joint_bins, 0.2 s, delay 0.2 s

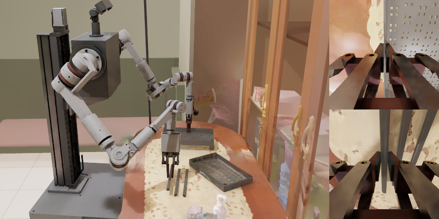R joints 136 -67 -128 -99 39 127 -51, 391 -315 41, 0 -19 -98, 100 0 1, 12. L joints -119 -84 145 -104 -30 114 -64, 455 174 56, 0 0 -100, 0 -100 0, 3. Camera 510 -1778 889, -9 93 -34, 100 10 0

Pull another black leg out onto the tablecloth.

127 128 127 127 127 126 129 85 128 128 128 128 128 128 128 0
